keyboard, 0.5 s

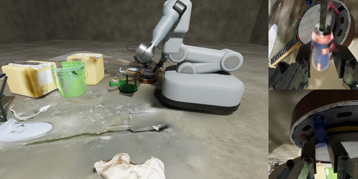R 253 498 1729, -62 77 -15, 24 1 -97, 18. L 137 385 1481, 28 57 77, 46 62 -63, 26. Camera 603, 0 40 92, 100 0 0

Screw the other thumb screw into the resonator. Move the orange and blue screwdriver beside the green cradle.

R> d1 l3 z17 L> x26
